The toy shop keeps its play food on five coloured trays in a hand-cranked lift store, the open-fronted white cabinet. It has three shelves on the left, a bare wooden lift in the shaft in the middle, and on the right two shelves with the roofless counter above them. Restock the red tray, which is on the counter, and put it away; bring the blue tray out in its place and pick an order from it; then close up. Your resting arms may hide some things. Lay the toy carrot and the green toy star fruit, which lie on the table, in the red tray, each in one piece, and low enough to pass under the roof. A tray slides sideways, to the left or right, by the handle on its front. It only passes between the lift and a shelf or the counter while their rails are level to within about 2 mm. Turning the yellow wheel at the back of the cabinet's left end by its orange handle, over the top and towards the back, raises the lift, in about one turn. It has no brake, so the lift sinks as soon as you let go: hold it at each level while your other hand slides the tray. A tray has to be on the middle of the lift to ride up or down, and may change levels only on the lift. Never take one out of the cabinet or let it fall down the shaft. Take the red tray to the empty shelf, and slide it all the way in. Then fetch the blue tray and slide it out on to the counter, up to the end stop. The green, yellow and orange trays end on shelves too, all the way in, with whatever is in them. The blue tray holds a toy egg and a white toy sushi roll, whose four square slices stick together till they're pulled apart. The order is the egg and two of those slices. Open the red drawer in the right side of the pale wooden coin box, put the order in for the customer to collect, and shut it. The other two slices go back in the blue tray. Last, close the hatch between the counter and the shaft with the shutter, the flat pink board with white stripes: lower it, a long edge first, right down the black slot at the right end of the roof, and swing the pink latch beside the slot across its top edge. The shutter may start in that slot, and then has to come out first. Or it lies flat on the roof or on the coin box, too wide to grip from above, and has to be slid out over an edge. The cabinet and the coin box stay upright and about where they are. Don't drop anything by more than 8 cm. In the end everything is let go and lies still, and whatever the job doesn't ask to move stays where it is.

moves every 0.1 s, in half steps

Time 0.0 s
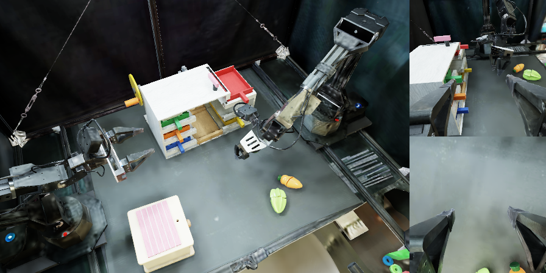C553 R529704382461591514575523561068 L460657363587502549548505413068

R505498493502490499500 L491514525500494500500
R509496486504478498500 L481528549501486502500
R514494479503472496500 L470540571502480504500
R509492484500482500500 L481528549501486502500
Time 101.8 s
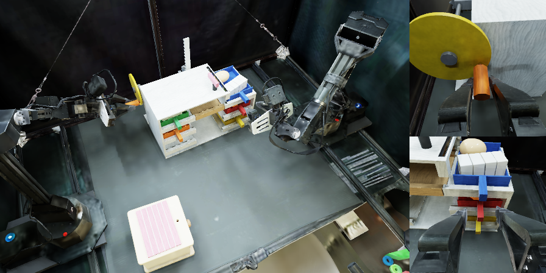C553 R535677410452534581586497552036 L436684419582536544547501412020

R465512439497470499500 L490524519
R460514433496468497500 L486530525
R466512441498472496500 L486526528
R464512437499470498500 L481520533
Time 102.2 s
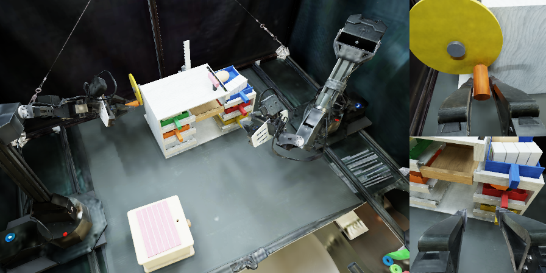C553 R529680400440536571576497565036 L435688423582536544546501411020

R461514432497466499500 L478516539
R468512440497470499500 L479512536
R466512436496470497500 L478504539
R463512431498468496500 L475496543
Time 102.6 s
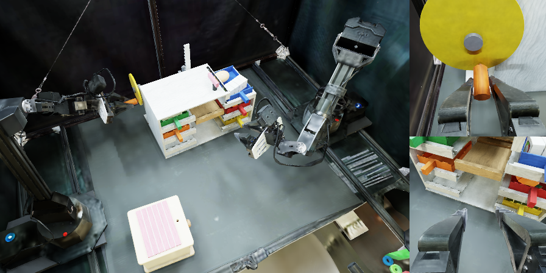C553 R523683389429538559563498578036 L432690428583537543546501411020

R469510437499470498500 L478492539
R467510434499470498500 L476482540
R466510428499466498500 L477474542
R469510437499470498500 L479472536
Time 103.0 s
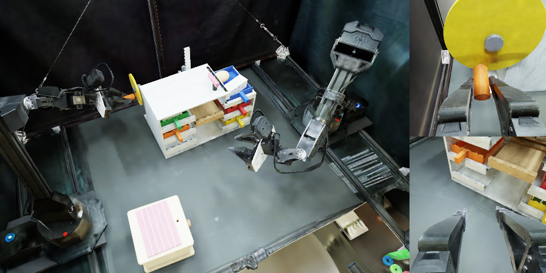C553 R518686378420540545548497588036 L429689433582538542546501411020

R469510433499470498500 L479462534504498495500
R468512427499468498500 L482454530
R470508435497470499500 L487458523
R470508432497470499500 L492456515
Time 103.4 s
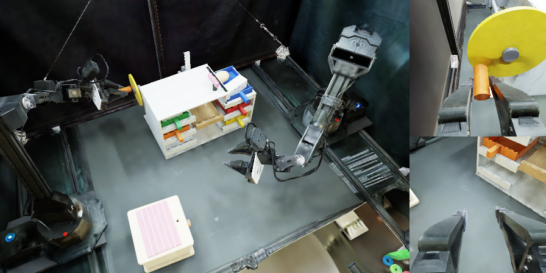C553 R513689367414541530532498595036 L427684437583536543546500411020

R468508427498468496500 L493452513
R468506436498472496500 L496452509
R466506436499470498500 L500448500
R463506431497468499500 L505446493
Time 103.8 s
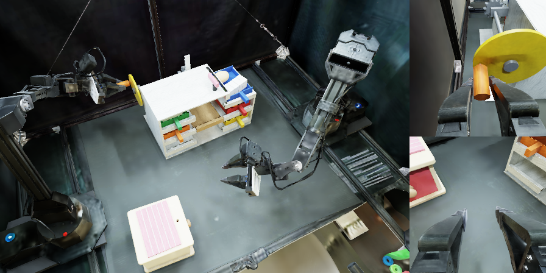C553 R509692354411544513513498599036 L427677437582536544547500412020

R465506444499474498500 L506454490
R464506442499472498500 L509458484
R462506434498468496500 L511460478
R466502445499474498500 L512470480
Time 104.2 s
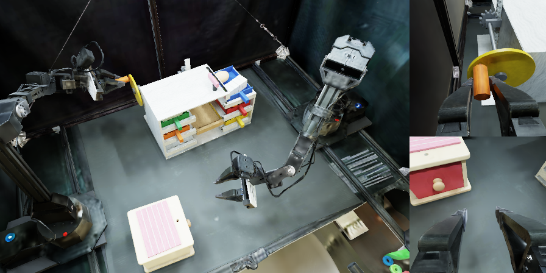C553 R504695343412547497495498600036 L428670434583536544547501411020

R464502445499472498500 L514476475
R460504438498466496500 L520478465
R468504453498474496500 L514484472
R462502459498472496500 L515496469
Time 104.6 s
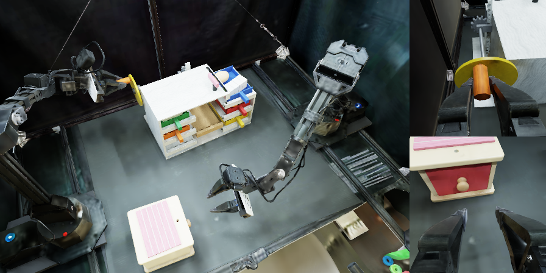C553 R499699333415549481478499598036 L431667429583536543546501411020

R456504451500466496500 L521502464
R464500467501476497500 L524512460
R476490490498490501500 L524522460
R488486499 L521534464
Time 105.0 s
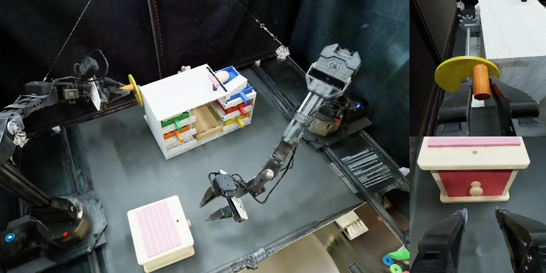C553 R495701328419552471466499594036 L435669422583535543546501411020

R492482498 L518542470
R492484502 L512550480
R494484501 L506554490
R494484501 L504542498
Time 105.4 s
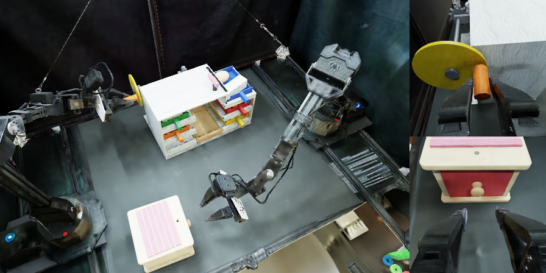C553 R495701328419552471465499594036 L437676417583535543546502411020

R494484501 L501524502
R493482499 L500512504497498499526
R491482500 L498508505497496499526
R492484502 L500510504497498499517
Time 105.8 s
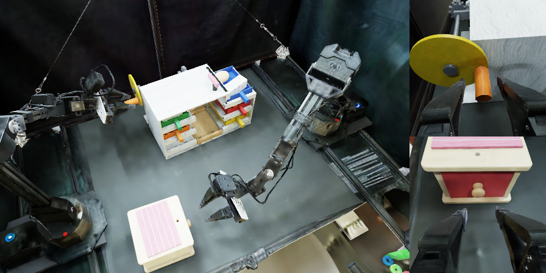C553 R495701328419551470465499594036 L437678418583536544546502411044

R495486503 L500508504
R495486503 L502508504
R496490505 L502506504
R495486503 L502506504
R495488503 L502508504
R495488503 L502506504
R495486503 L502506504
R495486503 L502506504
R496488502 L479490491
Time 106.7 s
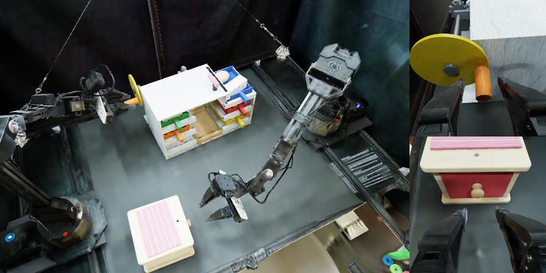C553 R495701328419551471465499594036 L437678417583536544546502411045

R498490501 L462476480
R498490501 L449466477
R500490500 L465474485
R498490501 L472480486
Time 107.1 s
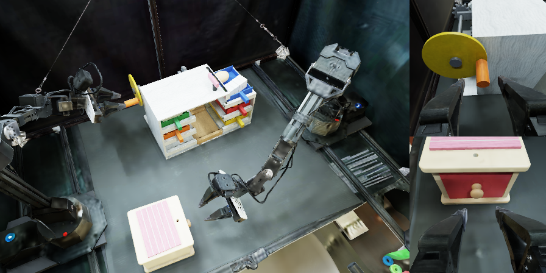C553 R494701328419551471465499594036 L430673414582536544546501411045

R499488498 L476482485
R498490501 L473480487
R500490500 L476482490
R498492501 L480484492
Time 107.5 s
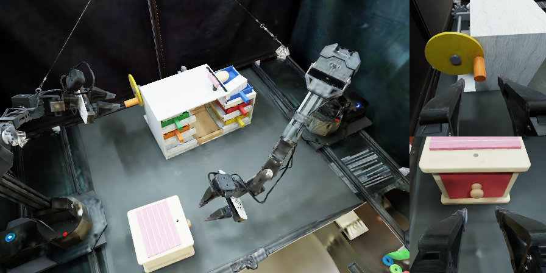C553 R494701328419551471465499594036 L426671411583536543546501411045

R497488499 L484486495
R498488501 L485486497
R498488501 L486488499
R498488501 L486488499
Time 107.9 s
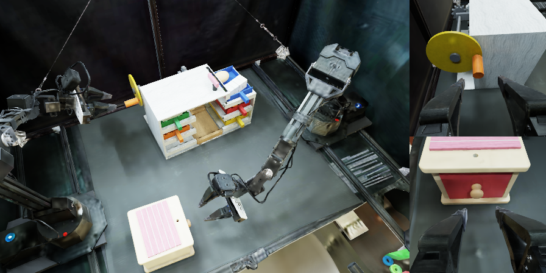C553 R494701328419551471465499594036 L424669410583536543546500411045

R497490499 L487488500
R500490500 L490490503
R498490501 L494492506
R500492500 L495492507
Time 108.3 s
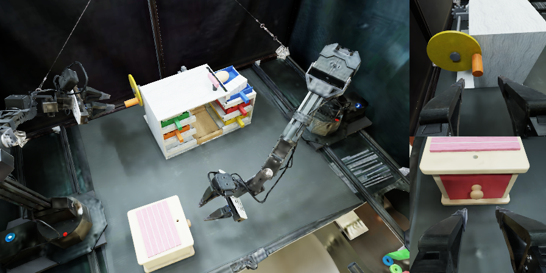C553 R494700328419551471466500594036 L423669409583536543546500411045

R500494500 L497492506
R500494500 L497494506
R497494499 L497494506
R500494500 L495494507
R500494500 L495494507
R500494500 L497494506
R500494500 L495494507
R500496500 L497494506
R500494500 L497494506
R500494500 L497494506
R500494500 L495494507
R500494500 L497494506
R499492498 L497494506
R498494501 L497494506
R500494500 L497496506
R500494500 L497496506
L497496506
R500496500 L498496505
L497496506
L498496505
L498496505
L497498504
L497498504
R482518487 L497496506
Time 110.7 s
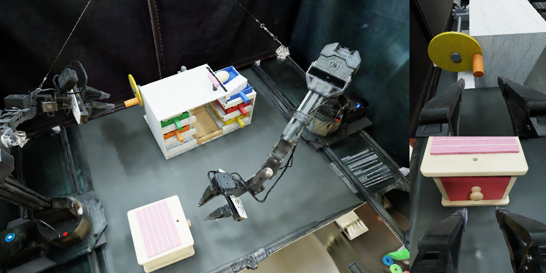C553 R494699328419550470465500594036 L423668409583536543546501411045

R460536476502498499500 L497498504
R466542482 L497498504
R467546488 L497496506
R465542485 L497496506
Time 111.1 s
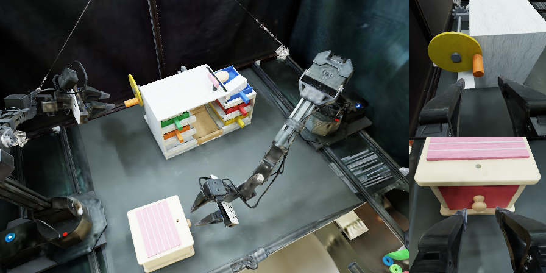C553 R488703324419550470465500594036 L423668409583536543546501411045

R465540485 L497498504
R468536487 L497496506
R480528492501500497494 L497498504
R490522498502500499494 L497496504
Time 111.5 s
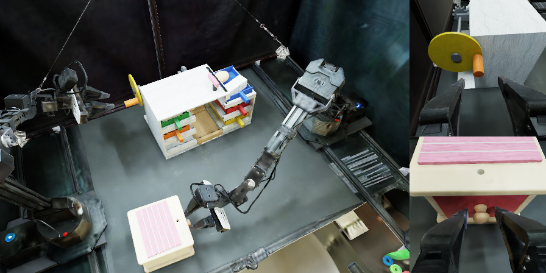C553 R483706323419550470465500593032 L423668409583536543546501411045

R499518498502500499487 L497496504
R500518500504500498487 L497496504
R502516499501502497487 L497498504
R500516500501502497489 L497498504
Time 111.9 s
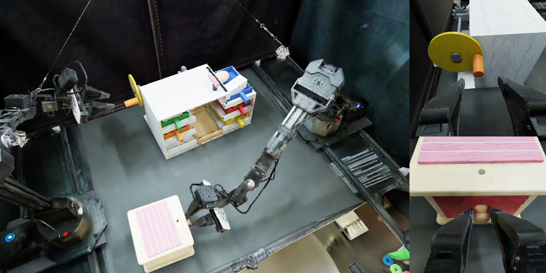C553 R483706322419550470464499593020 L423668409583536543546501411045

R500518500501502497494 L497498504
R500516500502500499494 L497498504
R524516507501500497494 L497498504
R550518517503500496504 L497496506
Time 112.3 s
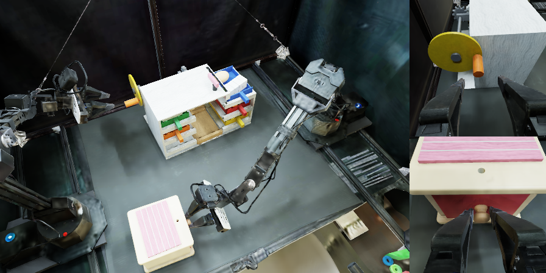C553 R484706323419550469464499593020 L423668409583536543546501411045

R567518523 L497498504
R571518528 L497498504
R571516528 L497498504
R571518528 L497496504
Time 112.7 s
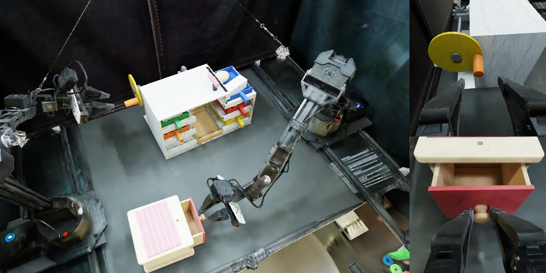C553 R495706327419550470464499593020 L423668409583536543546501411045

R570520529 L497496504
R564518527 L497498504
R556518524 L497498504
R548518522 L497498504
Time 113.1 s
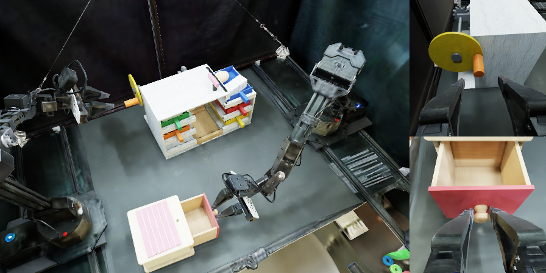C553 R504706331419550469464499593020 L423668409583536543546501411045

R533518514504500498520 L499498503
R519518510504500498520 L500498504
R511516508504502498512 L497498504
R511514503 L497498504
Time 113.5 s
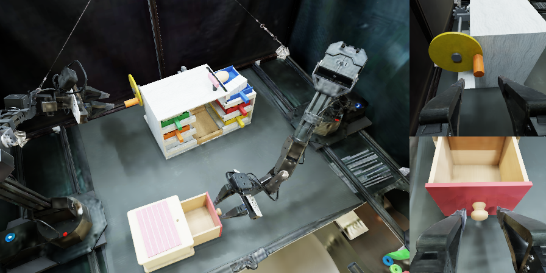C553 R506707332419551470465499594038 L423668409583536543546501411045

R511512503 L499498503
R512512501 L500498504
R528492506 L499498503
R542470511 L499498503
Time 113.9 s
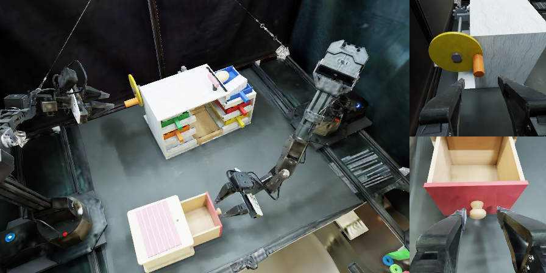C553 R507705333419551471466499594038 L423668409583536543546501411045

R547452511 L500498504
R543446509 L500498504
R528440506 L497498504
R518438500501498497500 L497498504
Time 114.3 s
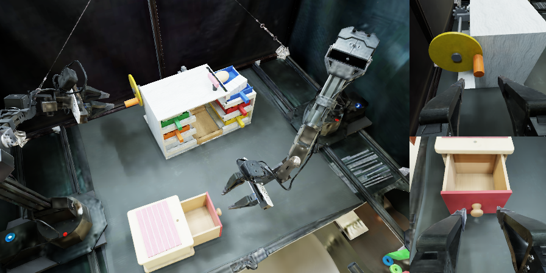C553 R512693335419551471465497594038 L423668409583536543546501411045

R512464498 L500498504
R508486494
R505502493 L499498503
R505506493 L497498504
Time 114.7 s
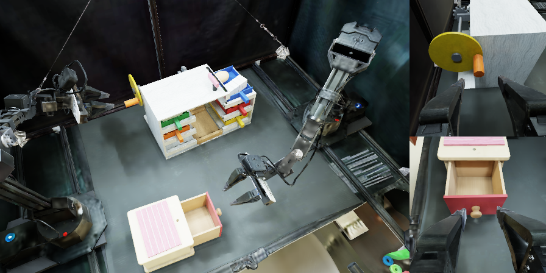C553 R512689335419551471465498594038 L423668409583536543546501411045

R504504491 L499498503
R504504491 L499498503
R504506491 L497498504
R505504493 L497498504
R504506491 L500498504
R505506493
R505506493
R504506491
R507506492
R505506493
R506506490
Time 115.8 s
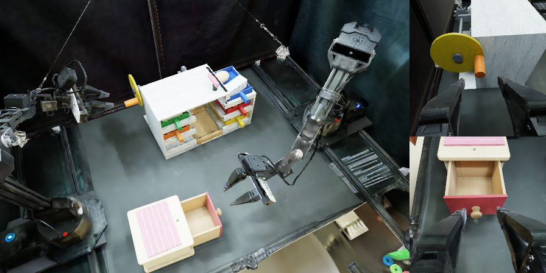C553 R512689335419551471465498594038 L423668410582536544547501412045

R504506491
R505506493
R505506493
R504506491
R505506493
R505506493
R502506492
R505506493
R505508493
R505506493
R508494519507504496500
R508486550512508493500
R511480571515512490500
R511494562513512491500
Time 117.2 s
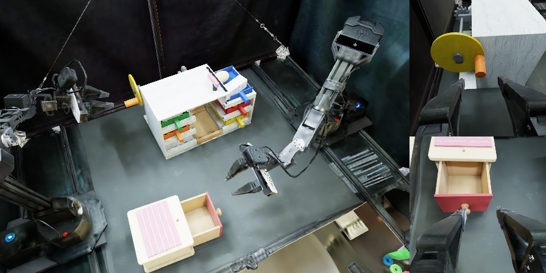C553 R513683342419554477468493595038 L423668410582536544547501412045

R508496566511512487500
R513494570513510486500
R511488580514512484500
R509496559511510487500
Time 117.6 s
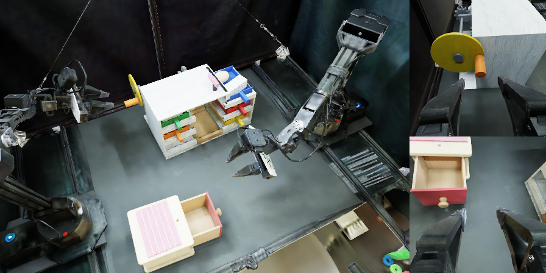C553 R514678354421560485473488596038 L423668410582536544547501412045

R512498557510508485500
R513496563511506483500
R511490576510506481500
R508500557508506485500
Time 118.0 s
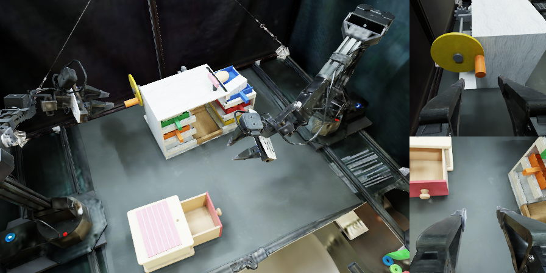C553 R516673365426566492475484596038 L423668410582536544547501412045

R510500556506506486505
R512498561507502483505
R510492574508504482500
R506500554506504486500
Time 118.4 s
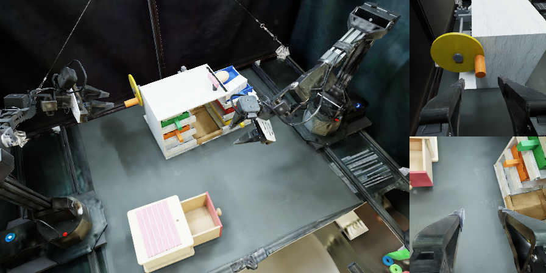C553 R517669376430572495475482595043 L423668410582536544547501412045

R506500554505504484500
R508496557507500483500
R504488571504502482500
R500492550502504487500
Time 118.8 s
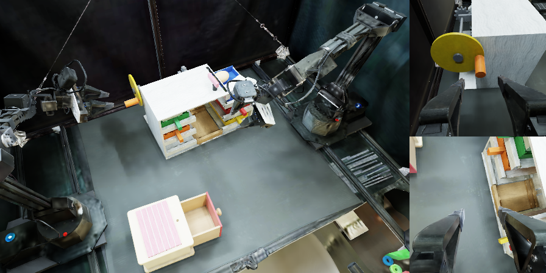C553 R519666388437577499474480595043 L423668410582536544547501412045

R500494547500502487500
R506494554501498486500
R502488572502500483500
R498494551500502487500
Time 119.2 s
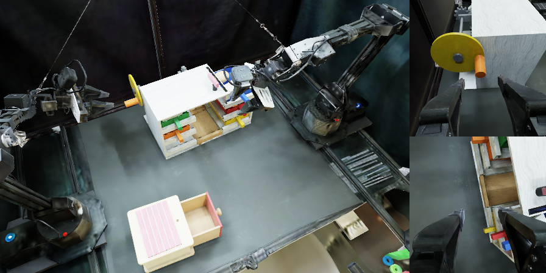C553 R520663399443582500472481594043 L423668410582536544547501412045

R500498550500502487505
R504496554499498485505
R505494572498500483500
R500498555498502488500
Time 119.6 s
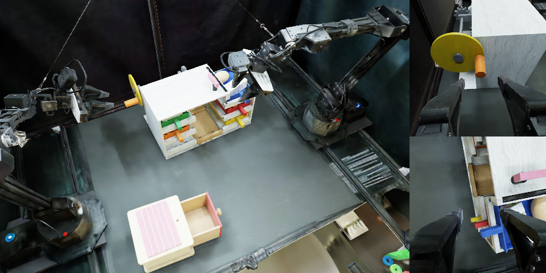C553 R522661411449586500470482594047 L423668410582536544547501412045

R500500552496500488500
R504502554495494487500
R505500572494498485500
R501502554493500488500
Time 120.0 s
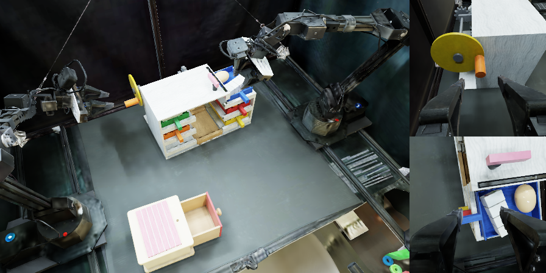C553 R524659422454589498467485593047 L423668410582536544547501412045

R500506552491498487500
R501514554490492485500
R504516566490496485500
R500516555489498488500
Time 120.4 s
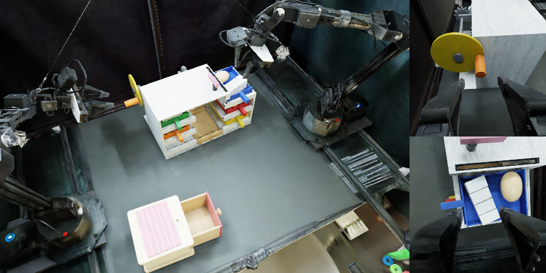C553 R526658433460591494463490592047 L423668410582536544547501412045

R497520540487494489500
R495524530487492489500
R496528527487494489500
R493524522488494490500
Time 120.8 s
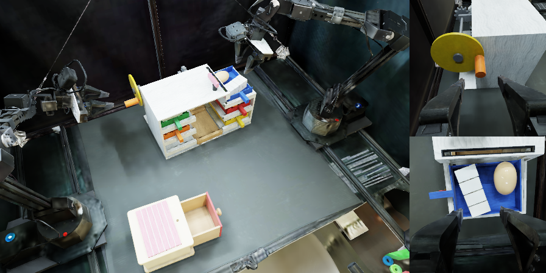C553 R528660439464593488458496591047 L423668410582536544547501412045

R493522517489496492500
R491520514489496492500
R492520511491496491500
R492518511492496493500
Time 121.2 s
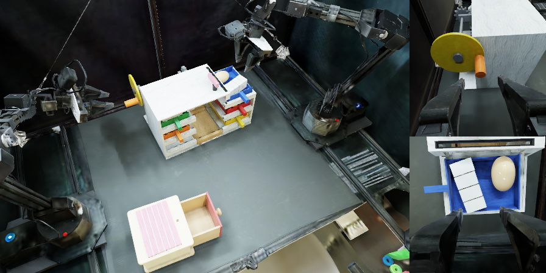C553 R528661442467593485456499590047 L423668410582536544547501412045

R492520511492496493500
R491518509490498494500
R489516506493500495500
R489514501494500497500
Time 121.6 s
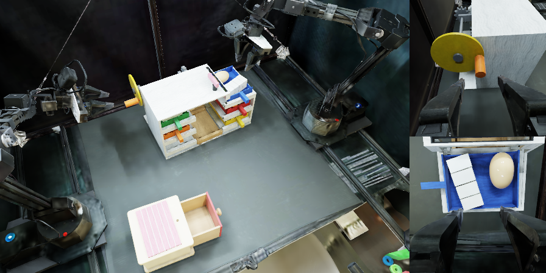C553 R529662444469593483455502589047 L423668410582536544547501412045

R488514499494498497500
R488514499494498497500
R488514499
R487514498
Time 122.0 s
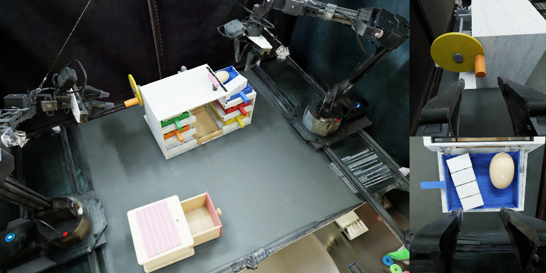C553 R529662444469593482454502589047 L423668410582536544547501412045

R490514498
R490514498
R489514497
R490514498
R489514497
R489514497
R489514497
R489514497
R489514497
R491510500
R493506499
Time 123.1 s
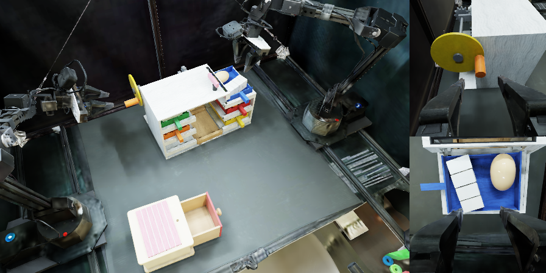C553 R528663443470594481454504589047 L423668410582536544547501412045

R496504500
R496504500
R496502500
R496504500
R496504500
R496504502
R496504500
R496504500
R493516488500484500500
R491528471501468502500
R489536463501462502505
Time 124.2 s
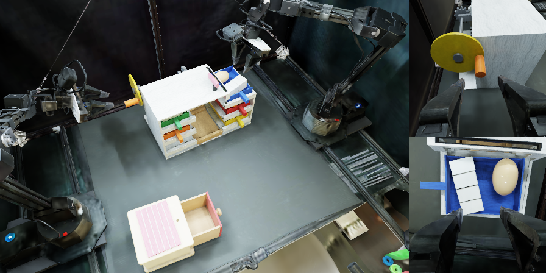C553 R527664442470593479444501583048 L423668410582536544547501412045

R492544459499460498505
R496546468496472497500
R499548478496484497500
R501550486495494496500
